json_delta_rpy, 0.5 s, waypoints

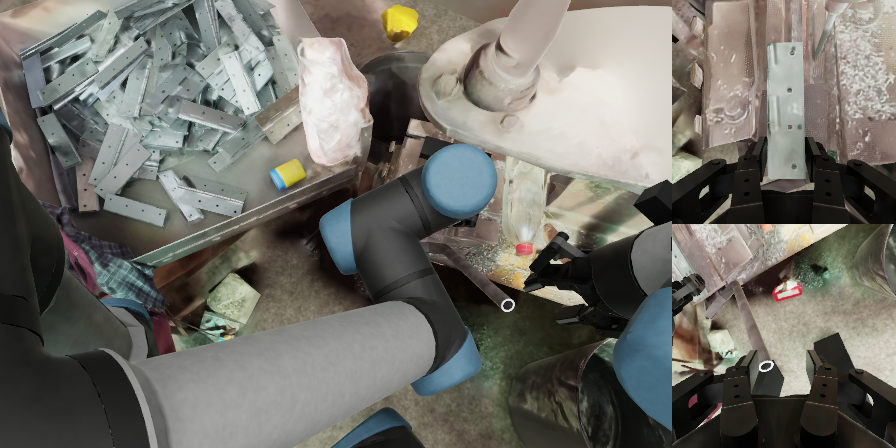R 326 -223 248, 0 19 -98, -48 -86 -16, 43. L 470 -74 89, 29 -1 -96, -5 -100 0, 32. Camera 151 -6 759, 36 11 -93, 28 -96 0

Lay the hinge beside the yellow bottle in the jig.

{"right": {"position": {"x": -0.7, "y": -0.1, "z": -0.3}, "rotation": {"roll": 0.0, "pitch": 0.0, "yaw": 0.1}}, "left": {"position": {"x": 0.3, "y": -0.8, "z": 0.7}, "rotation": {"roll": -0.1, "pitch": 0.0, "yaw": 0.2}, "grip": 0.51}}
